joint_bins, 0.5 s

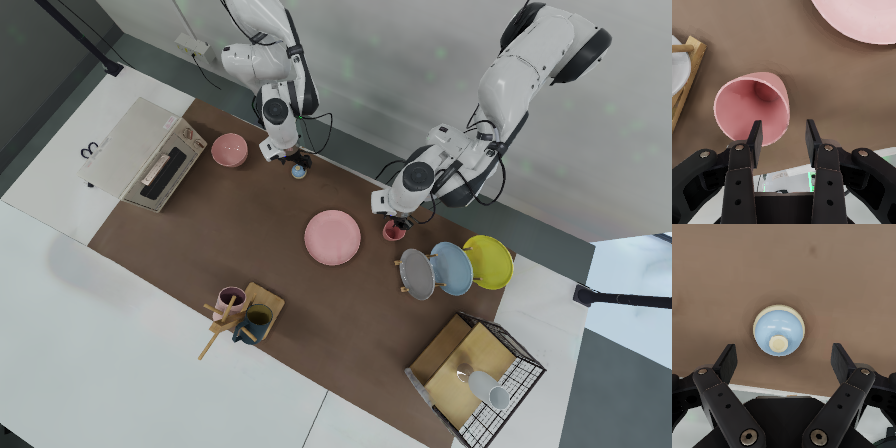R joints 21 -24 26 -155 12 131 28, 252 -135 72, 0 -2 -100, 18 -98 1, 88. L joints -16 -42 -11 -159 -4 119 0, 302 304 134, 3 7 -100, -33 -94 -7, 42. Camera 570 216 967, -19 -10 -98, -46 89 0

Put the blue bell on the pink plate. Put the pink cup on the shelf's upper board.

128 131 129 127 128 132 129 255 128 131 128 130 128 128 128 123
